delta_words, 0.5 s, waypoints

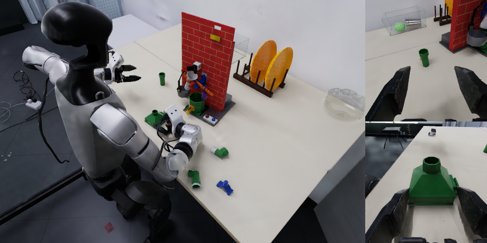R -86 658 644, -70 27 66, 69 0 73, 62. L -193 564 832, 85 25 45, 43 14 -89, 59. Camera 683, 0 72 70, 100 0 0

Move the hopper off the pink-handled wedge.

R up 42 tipleft 1 close 41 L right 0 tipaway 0 open 1
